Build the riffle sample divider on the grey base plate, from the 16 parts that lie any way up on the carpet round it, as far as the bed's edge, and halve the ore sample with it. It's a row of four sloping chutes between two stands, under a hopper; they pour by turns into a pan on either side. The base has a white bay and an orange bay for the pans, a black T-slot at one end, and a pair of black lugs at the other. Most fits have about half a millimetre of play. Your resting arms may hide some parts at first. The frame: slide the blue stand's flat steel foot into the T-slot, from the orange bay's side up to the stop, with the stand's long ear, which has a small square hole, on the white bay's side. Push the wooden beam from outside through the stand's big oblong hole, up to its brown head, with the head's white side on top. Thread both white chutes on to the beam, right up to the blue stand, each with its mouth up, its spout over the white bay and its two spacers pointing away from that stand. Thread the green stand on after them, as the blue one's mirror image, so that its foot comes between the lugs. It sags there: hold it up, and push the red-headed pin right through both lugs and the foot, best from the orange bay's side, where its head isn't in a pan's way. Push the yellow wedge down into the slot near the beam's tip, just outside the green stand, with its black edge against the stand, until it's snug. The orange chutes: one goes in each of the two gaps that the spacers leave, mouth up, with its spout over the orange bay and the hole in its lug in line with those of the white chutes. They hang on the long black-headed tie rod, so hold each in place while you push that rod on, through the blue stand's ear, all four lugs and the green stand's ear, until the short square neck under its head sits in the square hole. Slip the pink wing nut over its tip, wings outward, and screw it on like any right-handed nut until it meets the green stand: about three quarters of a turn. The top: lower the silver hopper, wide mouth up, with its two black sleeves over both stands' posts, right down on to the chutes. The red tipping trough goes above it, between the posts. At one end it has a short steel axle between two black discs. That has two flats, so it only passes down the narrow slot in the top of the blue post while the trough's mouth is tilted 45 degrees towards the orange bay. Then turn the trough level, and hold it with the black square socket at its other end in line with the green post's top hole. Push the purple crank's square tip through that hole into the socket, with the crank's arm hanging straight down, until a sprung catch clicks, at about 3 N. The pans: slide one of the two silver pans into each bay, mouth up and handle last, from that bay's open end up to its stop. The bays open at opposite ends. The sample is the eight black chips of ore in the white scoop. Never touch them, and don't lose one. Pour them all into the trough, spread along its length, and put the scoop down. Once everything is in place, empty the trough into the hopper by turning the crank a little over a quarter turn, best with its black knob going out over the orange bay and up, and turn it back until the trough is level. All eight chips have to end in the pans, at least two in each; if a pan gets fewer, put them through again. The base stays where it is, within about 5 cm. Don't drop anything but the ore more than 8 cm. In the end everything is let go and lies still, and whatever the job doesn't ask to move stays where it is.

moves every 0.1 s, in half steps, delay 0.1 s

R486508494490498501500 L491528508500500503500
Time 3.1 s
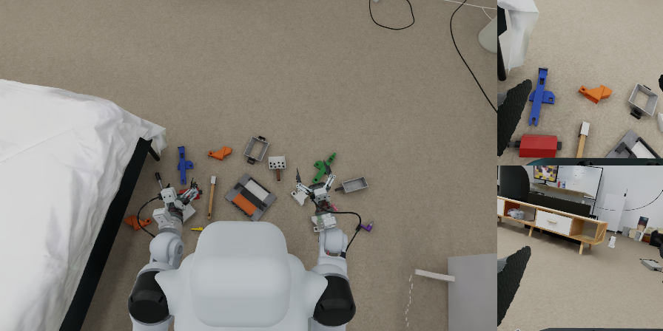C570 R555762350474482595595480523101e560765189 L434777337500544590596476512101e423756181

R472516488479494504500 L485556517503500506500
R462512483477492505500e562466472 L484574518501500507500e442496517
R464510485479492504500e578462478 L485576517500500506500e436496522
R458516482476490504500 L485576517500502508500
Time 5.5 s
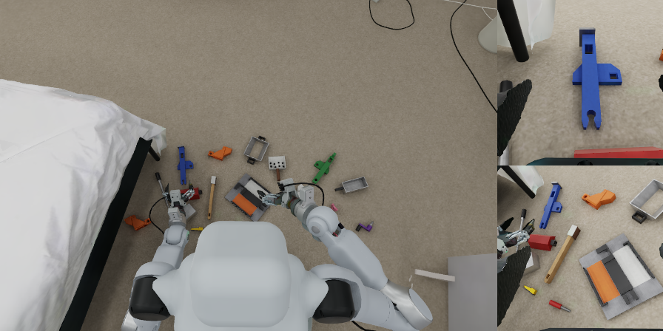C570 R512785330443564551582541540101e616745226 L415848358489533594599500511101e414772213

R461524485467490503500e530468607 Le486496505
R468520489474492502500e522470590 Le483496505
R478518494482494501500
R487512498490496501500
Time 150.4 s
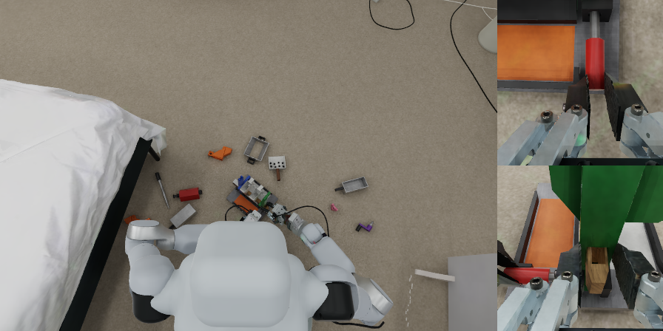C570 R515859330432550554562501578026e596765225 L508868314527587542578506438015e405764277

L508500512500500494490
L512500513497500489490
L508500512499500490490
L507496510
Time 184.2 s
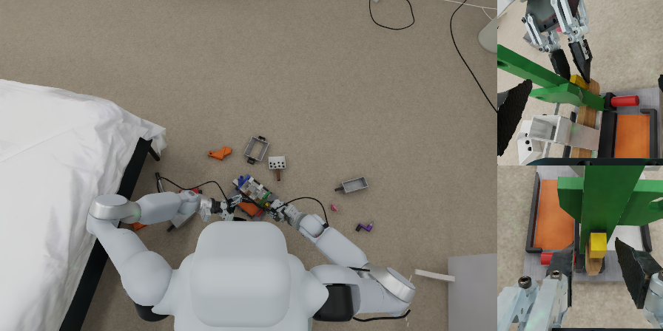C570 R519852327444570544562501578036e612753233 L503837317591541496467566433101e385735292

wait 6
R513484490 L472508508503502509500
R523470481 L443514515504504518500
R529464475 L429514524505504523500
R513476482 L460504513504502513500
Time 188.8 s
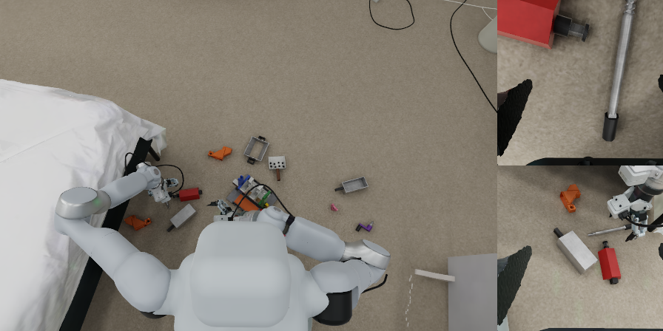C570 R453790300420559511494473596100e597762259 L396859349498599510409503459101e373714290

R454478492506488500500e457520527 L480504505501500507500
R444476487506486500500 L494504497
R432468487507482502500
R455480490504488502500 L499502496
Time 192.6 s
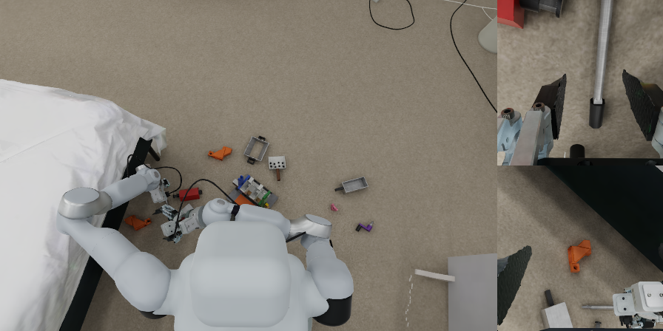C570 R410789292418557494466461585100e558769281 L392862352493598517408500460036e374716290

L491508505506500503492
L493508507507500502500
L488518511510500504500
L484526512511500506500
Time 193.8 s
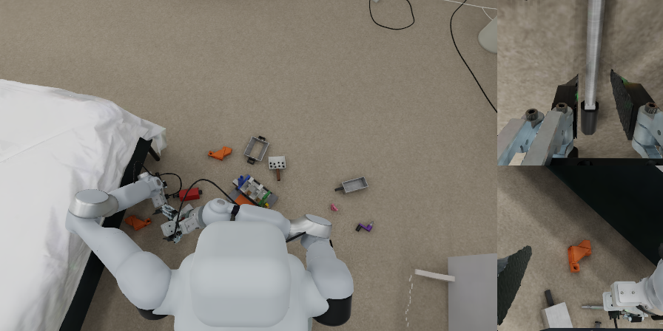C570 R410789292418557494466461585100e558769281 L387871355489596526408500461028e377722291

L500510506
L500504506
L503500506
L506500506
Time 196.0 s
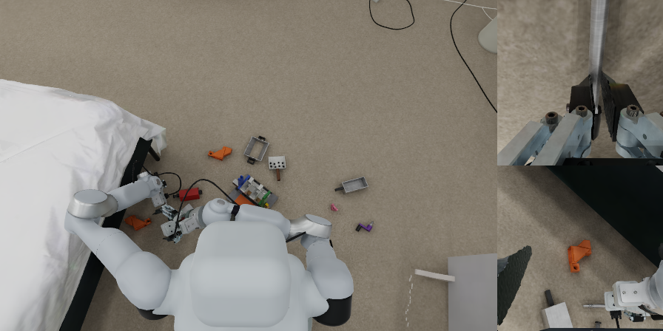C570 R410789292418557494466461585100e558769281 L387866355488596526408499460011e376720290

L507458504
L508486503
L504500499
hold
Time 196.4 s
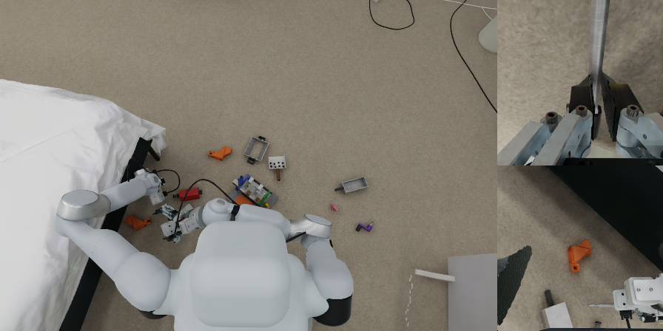C570 R410789292418557494466461585100e559770280 L387861356489596526408500460011e372715288

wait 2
R518504516491508503500 L526482495510500493491
R536506532483516505500 L548466487519498485491
R540506536484518504500 L556466480517498483491
R537500536484518504500 L563464485520500484491
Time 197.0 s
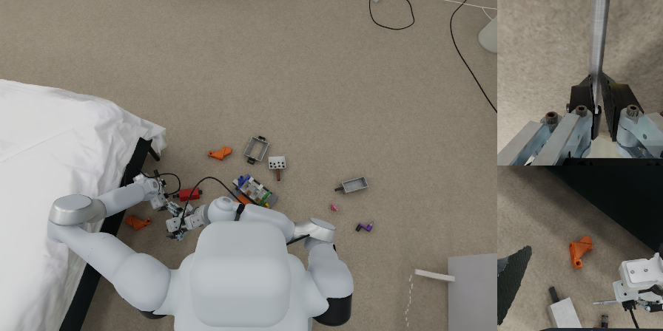C570 R416791297417555496474468591100e563771276 L393856354494593535409510459011e369713283

R540500536480518505500 L567460486522498482491
R539504538483518505500 L559466480517498483491
R537504536484518504500 L558464483520500484491
R540502536483518505500 L561460483522498482491
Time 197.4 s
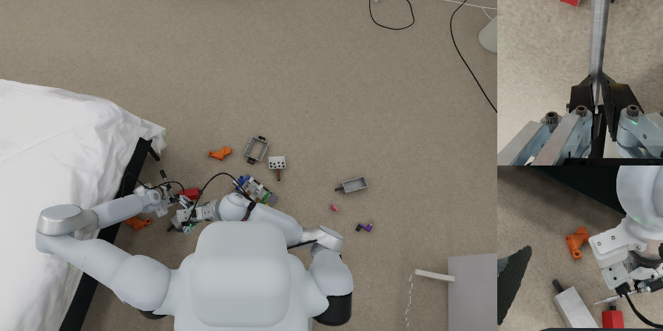C570 R423792303415552499487479597100e568773269 L404848352504587550411526461011e364711276

R537502536484518504500 L557466479517498483491
R540502536483518505500 L558464483520498484491
R541500538481518507500e527500477 L560460485523498484491
R540504539484518504500e526496484 L556466480519500485491
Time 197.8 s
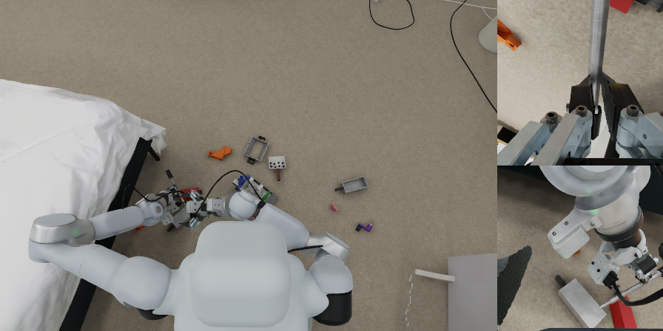C570 R430792310413549504500492600100e572774263 L415841349512577563416541465011e362711270

R539506538486518502500 L556464480519500485491e492514469
R540504536482518504500 L556460483522498482491e494520467
R539504535484516504500 L551466482519496482491
R540504539484518504500 L551466482519498485491
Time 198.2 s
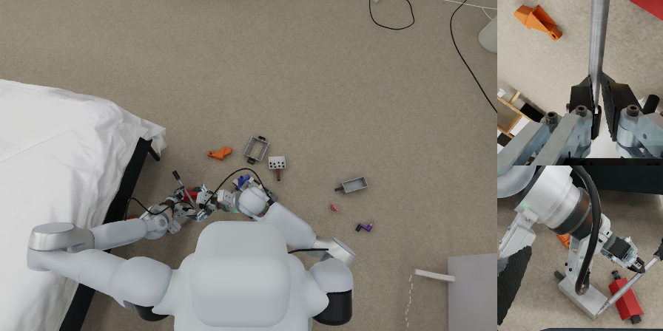C570 R438793317412547509512504599100e575774258 L426833345519565573422555471011e361714264

R543508539480520505500 L558460483522498485491
R540508536483518502500 L556466483519498485491
R541508538483518502500e519494491 L553466480519498482491
R544504541483518505500e521494493 L550460483522496482491
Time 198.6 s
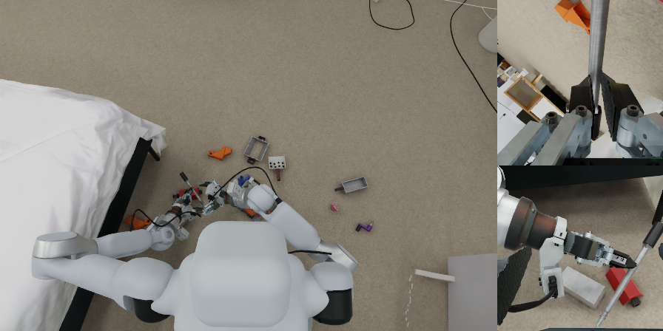C570 R445794324412546513524518595100e577775254 L437825343525551582428567481011e362722256

R543510539486516502500 L541466483519496485491
R540508536483518502500 L543466484517496483491
R537506534483518502500 L540466487519496485491
R533504532487516504500e525488506 L537472487516496488491e530552422
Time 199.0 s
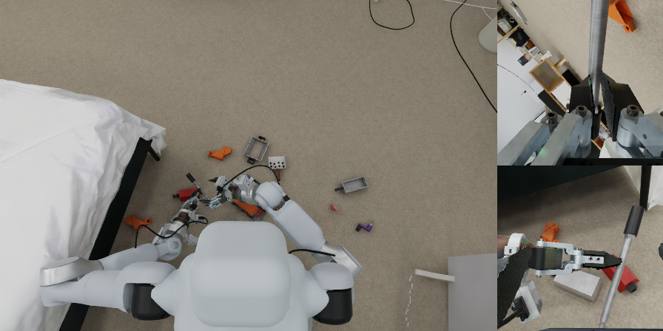C570 R452795331413546519535530589100e580774252 L448817339529535589437577491011e364733240

R526506525491510503500 L521482491512496492491e524538441
R522504520493508501500 L503490497504496496491
R522500520493508501500 L494498500
R522502520493508501500e529484519 L497498503e509510472
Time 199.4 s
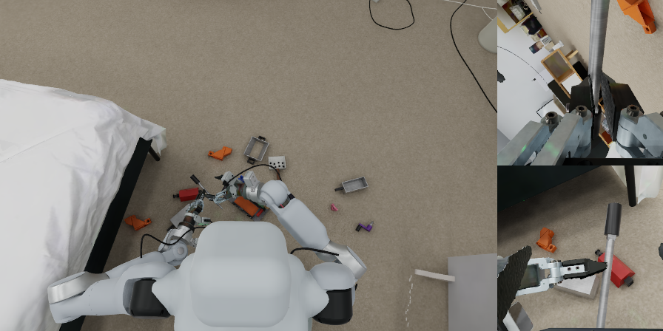C570 R457796335413545522540537584100e583772253 L451815338529530591440579493011e368739230

R518502519494506500500e529482522 Le514514462
R514502515496504498500 L493498501
R511500512496504501500 L496498501
R512500513496506501500e524484516 Le515512464
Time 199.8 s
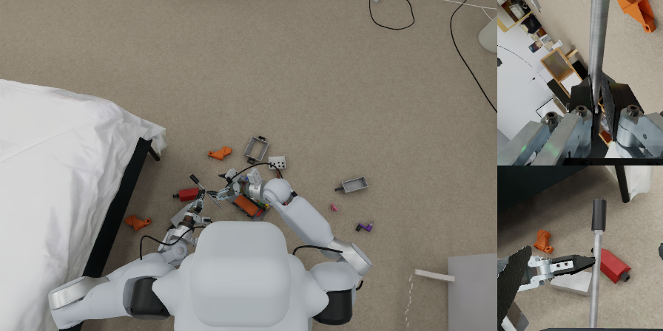C570 R460796337414546523543540581100e587770255 L450815338529530591440579493011e369741227

R515502513496506501500e532478522 Le521518452
R511502509 L494502500
R504500504 L496500501
Re508492509 Le510506479
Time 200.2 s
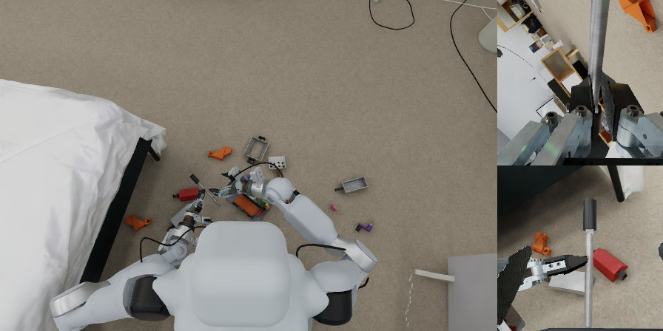C570 R461797339414546524545542579100e590768257 L451815338529530591440580493011e371742223

R503498503e508494509 Le510508479
R503500503
hold
hold
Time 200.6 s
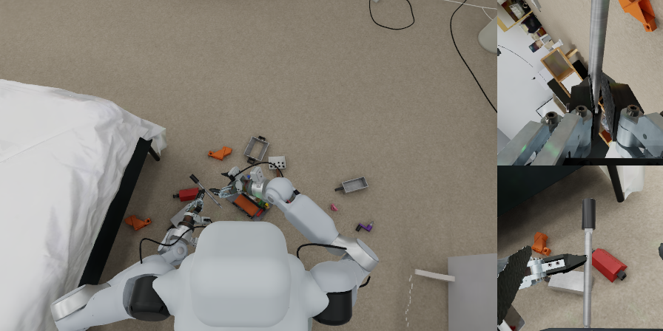C570 R462797339415546524545542579100e591767258 L451815338529530591440579493011e372742221

hold
hold
hold
hold
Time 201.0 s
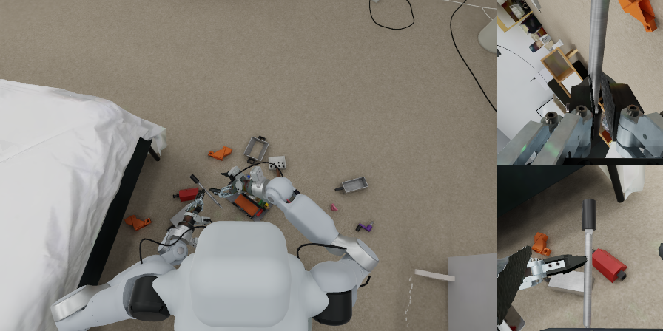C570 R462796339414546524545542579100e590767258 L451815338529530591440579493011e372743221

hold
R484508504499500499460
R469518510500500500460
R459522509499500501460
R462526509499500501464e492490544
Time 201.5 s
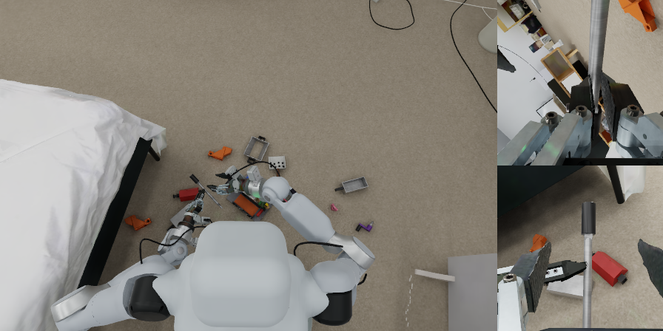C570 R457799341414546524545542578060e588768261 L451815338529530591440579493011e372743221

R461522512500498500476e496484551
R466528510502498496487
R459526512
R456524509e476498536
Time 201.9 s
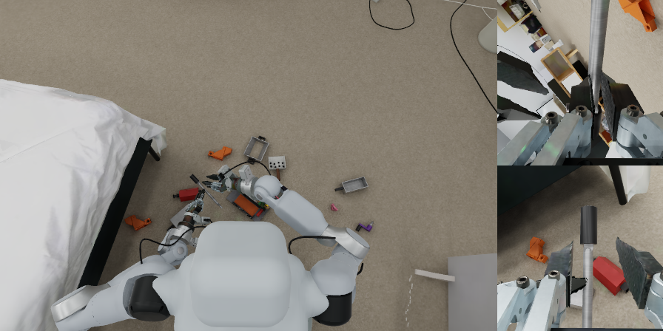C570 R449804343414546524545542579037e584767268 L451815338529530591440579493011e372743221

R466520510500498500500e485490539
R474518508
R477514505
R480510502
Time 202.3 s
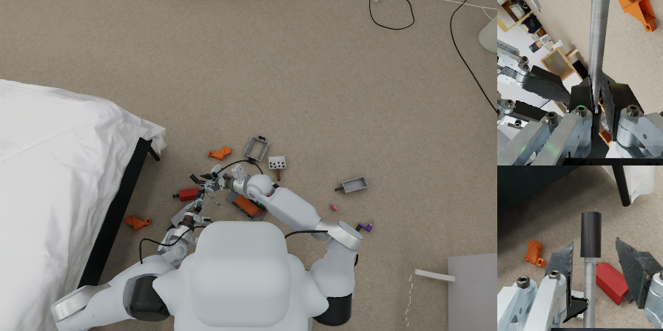C570 R443807345414546524545542579037e580767274 L451815338529530591440579493011e372743221

R483508502e498490524
R486506502e504486527
R491508503
R490508501
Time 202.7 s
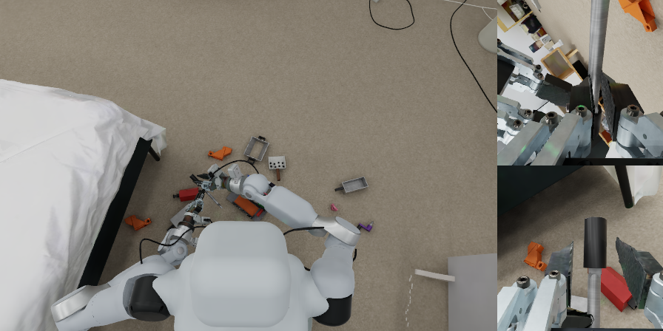C570 R440809346414546524544542579037e579766277 L451815338529530591440579493011e372743221

R486506502
R489502503e498490518
R496502501e504490516
hold
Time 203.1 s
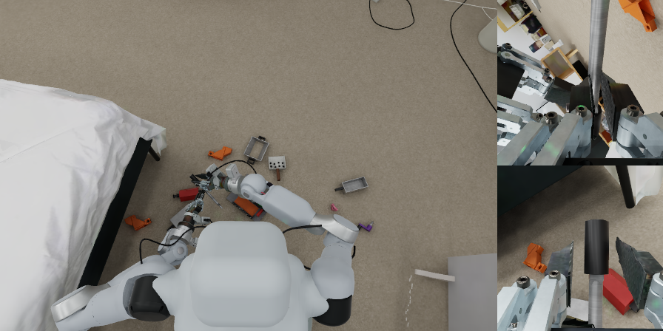C570 R438809346414545524544542579037e578765279 L451815338529530591440579493011e372743221

hold
hold
hold
R500500500500500500471
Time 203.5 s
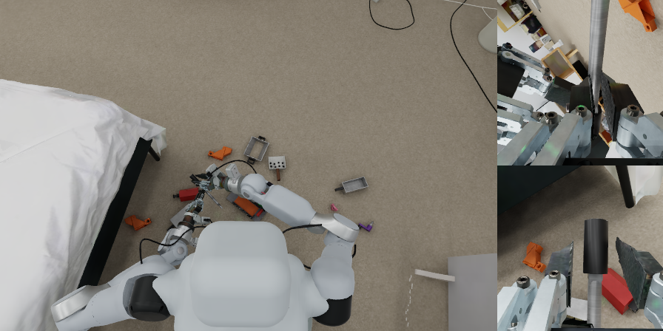C570 R438809346414546524544542579037e578765279 L451815338529530591440579493011e372743221

R500500500500500500471
R500500500500500500480
R500500500500500500490
R500500500500500500490
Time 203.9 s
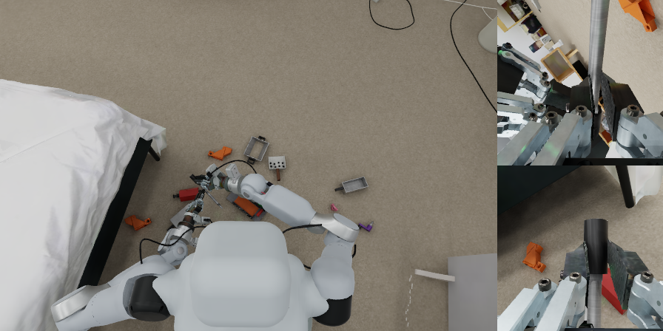C570 R438810346414546524544542579019e578765279 L451815338529530591440579493011e372743221

R500500500500500500490
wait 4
L500500500500500500517
L500500500500500500517
L500500500500500500514
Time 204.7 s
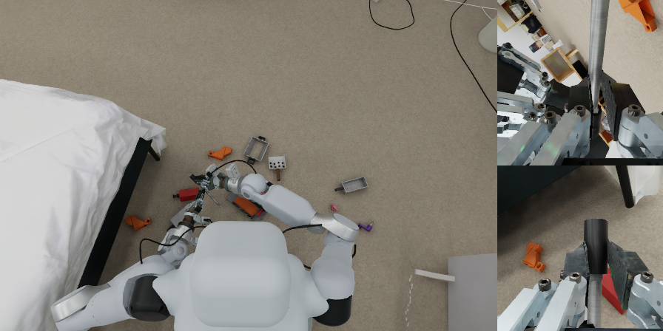C570 R438810346414546524544542579019e578765279 L451815338529530591440579493022e372743221

L500500500500500500505
hold
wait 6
L492494477
L487488460
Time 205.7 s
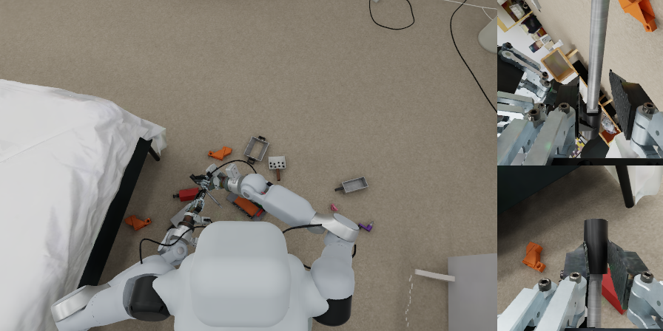C570 R438810346414546524544542579019e578765279 L450814337528530591440579493026e372742219

L491492467e504486458
L495490474e513494449
L489488474
L492490474
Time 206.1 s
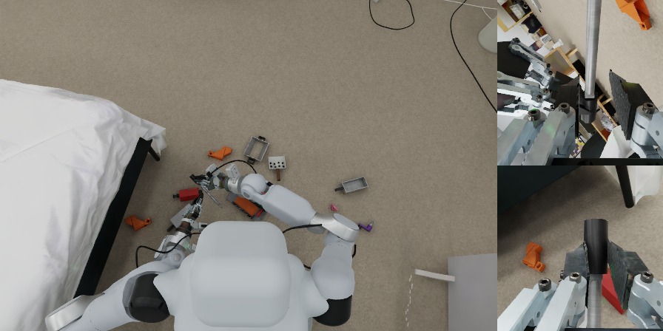C570 R438810346414546524544542579019e578765279 L448813330529530591440579492026e372738212

L495492480e511492462
L496494484e520500454
L492494486
L493492487
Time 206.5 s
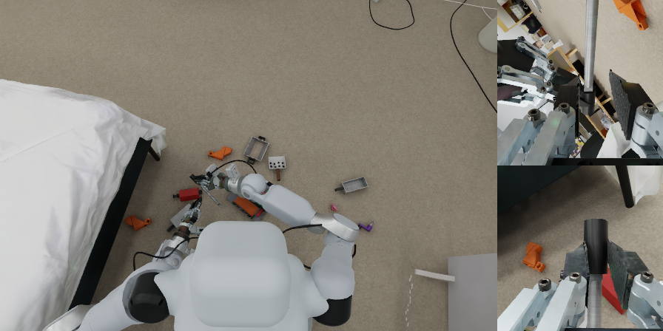C570 R438810346414546524544542579019e578765279 L447812327529530591440579492026e374737206

L496492487e518498464
L497494489e525502454
L496496493
L499496499
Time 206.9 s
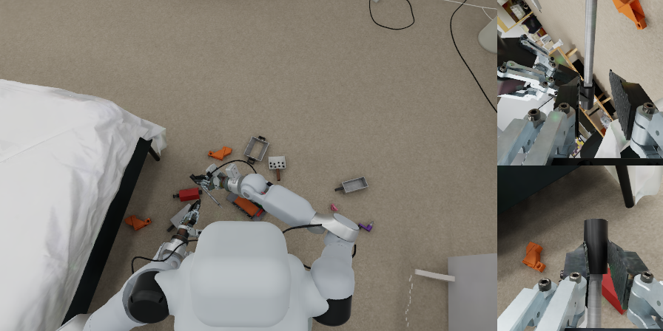C570 R438810346414546524544542579019e578765279 L446811324528530591439579492026e376736201

hold
hold
hold
R505488517503500486490 L510498504504510510540
R513476534504502472490 L518500508508520523540
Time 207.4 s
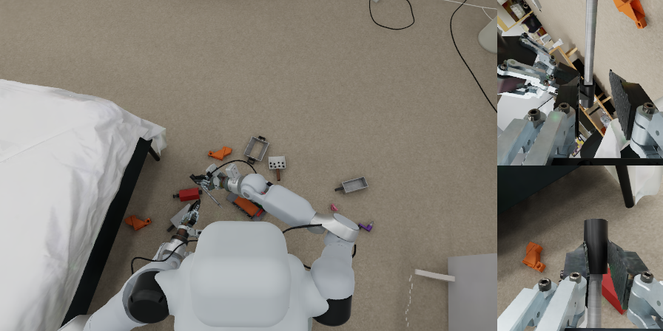C570 R440812347417551524547540579019e578763282 L447810325530530591437578496037e376736201

R510458557506500472490 L519504512508520526533e498506510
R512462568506500475490e488444580 L520506509505518523515e504510504
R515480557505502482490e498444571 L510502510504512516505
R521494557506500483490 L512500516504512516500
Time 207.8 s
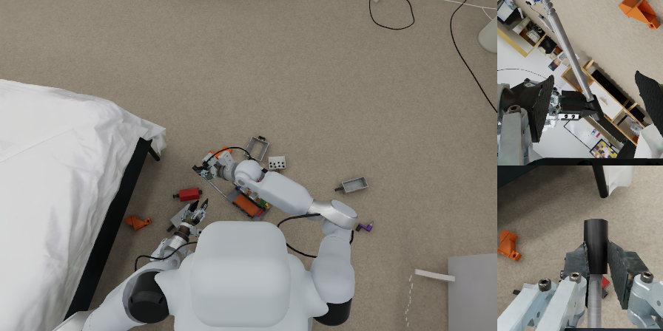C570 R442804359427563526554529579019e575756293 L451810326538531587426567508069e375737204

R524506560502500482490 L522500518504514518500
R524500571502500484490e491434566 L528498515505514517500
R524500574503500483490 L536498518507514516500e505522517
R528508576503502480490 L543502522505514517500
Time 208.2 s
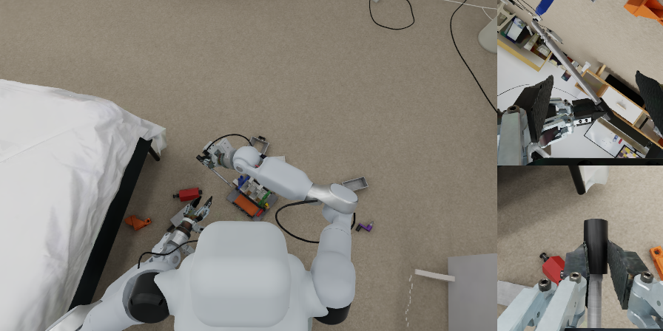C570 R447806371435571526556522580019e573744304 L457810330542533584419556519069e375739208

R524506571505500482490 L542500524505514517500
R522524564505500479490 L545498527505514517500
R524544557503502477490e458450540 L550498530507516519500
R521548549502502479490 L552496528505514517500
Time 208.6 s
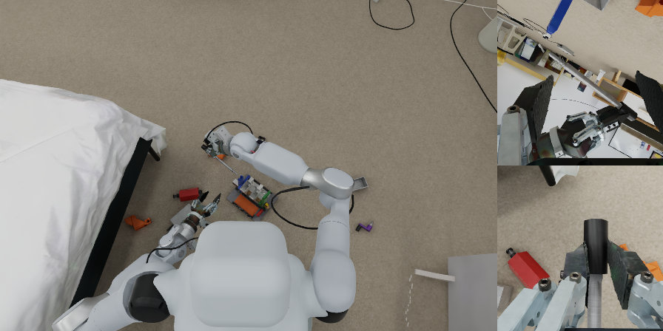C570 R451810382445579528559513580019e567735313 L466811335547536581415543530069e377745213

R520554542503502480490 L546502528505514517500
R515564530502500482490 L546504525505516517500
R512570519502500484490e451480516 L540508525505514517500
R517570515502502487490e463484513 L536516521505514517500
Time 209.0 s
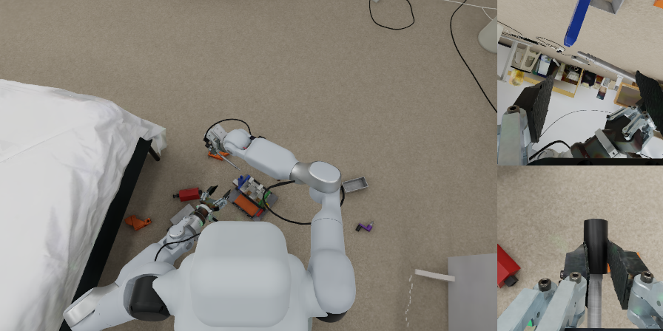C570 R453823388454584529560505580019e558732316 L475812340550540577414530541069e379751220

R524570513503500489490 L531526518505514517500
R520570506502500493490 L526530516505514517500
R518574496 L522538512505514517500
R516568491 L518542508504514516500
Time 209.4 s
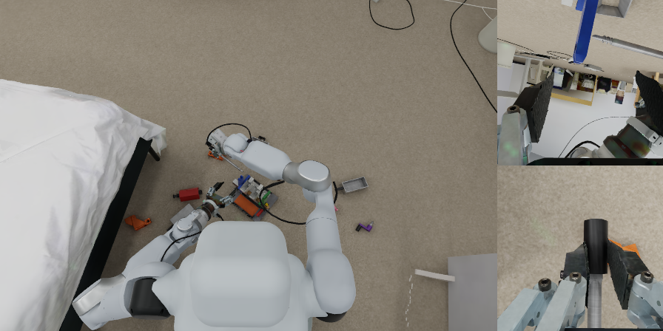C570 R457836390459586530560501580019e553732317 L481817343553543573415517551069e382756226

R516558491e486512494 L513540505502512514500
R513546493e486506497 L510532504503508511500
R509526497 L510530504501508510500
R503508500 L508530503501508510500
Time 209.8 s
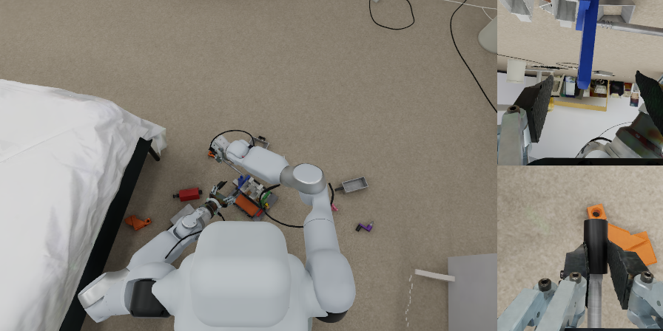C570 R459845388459586530561500580019e551735316 L484823344554546570418509557069e383758231

L504524504501508510500
L506522500501506507500e494496528
L506518503503504506500e492496530
L504518502501504507500
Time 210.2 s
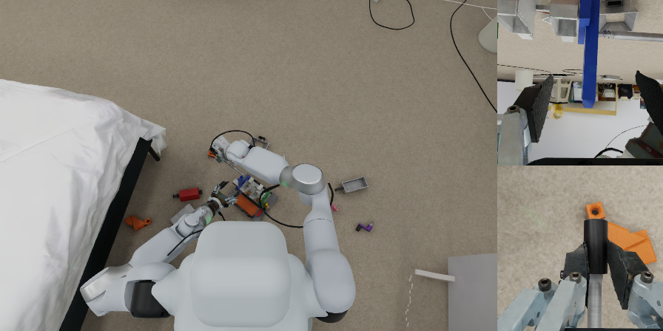C570 R459845388459586530561500580019e550735316 L485827345554548569420504560069e383758235

L504516502500506506500
Re496488507 L504516502500504506500
Re496486507 L501514501
R504498507 L501508499e493494515
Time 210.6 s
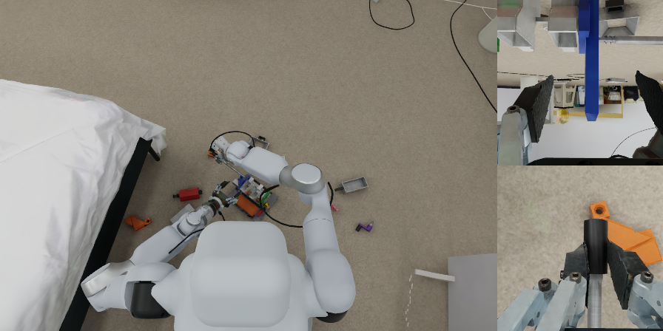C570 R459845387459586530560501580019e550734316 L486830345555550568422501562069e383758238

R501498504 L499504499e490492515
hold
hold
hold
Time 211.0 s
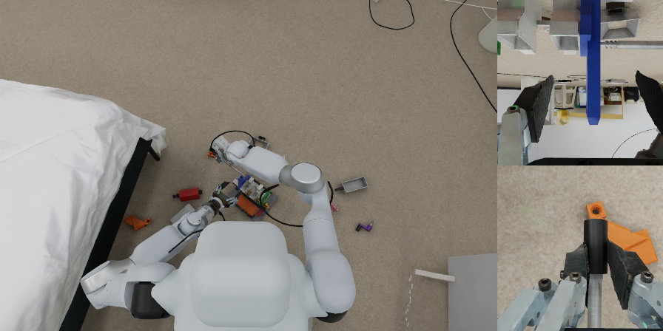C570 R459845388459586530561501580019e550734316 L486830345554550567422501563069e382758239

hold
hold
hold
L488504508486510500532
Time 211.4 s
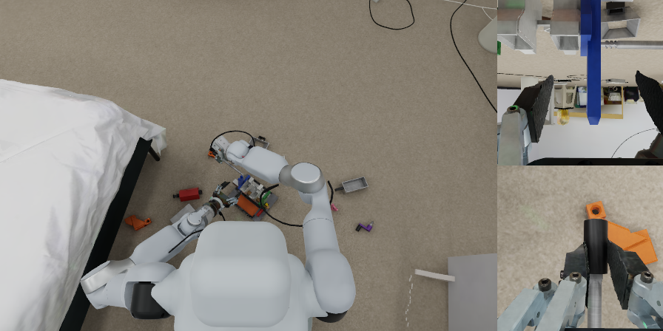C570 R459845388459586530561501580019e550733317 L486830345554550567422501562069e381757241

L476508515472518499532
L462500533472518502523
L465500533470518501507
L468502530470518501500
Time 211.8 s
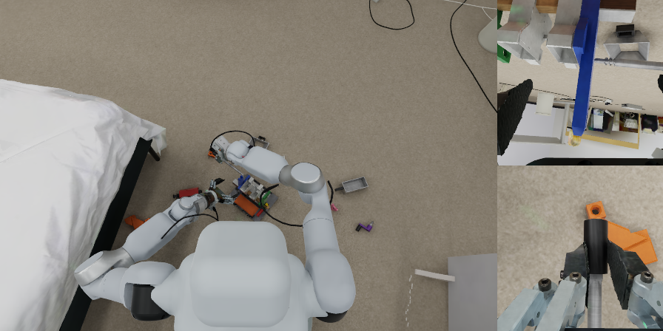C570 R459845388459586530561501580019e550733317 L482833347563563545432518571101e379753249

L462504533470516501500
L468504527472516499500
L473506523476514501500
L480506519482510501500
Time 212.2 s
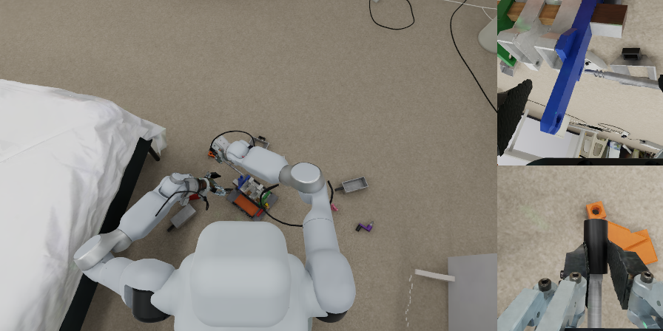C570 R459845388459586530561501580019e550733317 L475833351568570523441533574101e378750261

L487504512490504501500
L490506507490504501500e501484533
L491504503486508500500e502480542
L484504509487508501500
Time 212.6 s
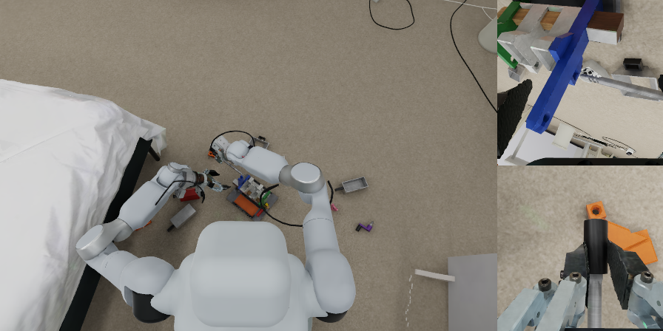C570 R459845388459586530561501580019e550733317 L473834353569571514445539573101e380748269

L484504512487508501500
L488506508487508501500
L491504508493504501500
L496502501
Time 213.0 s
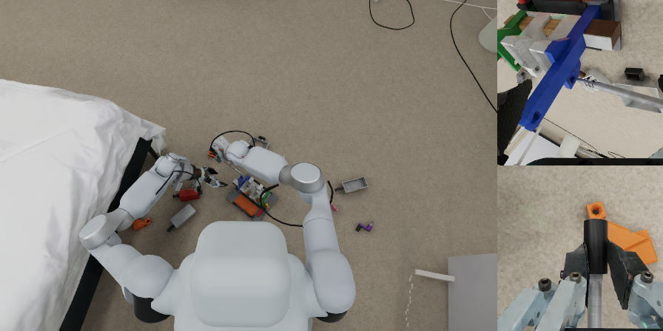C570 R459845388459586530561501580019e550733317 L471834355569572506448544573101e381746275

L500502497
hold
hold
L503500497
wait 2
L513498490514492500470
L524494485528484501470
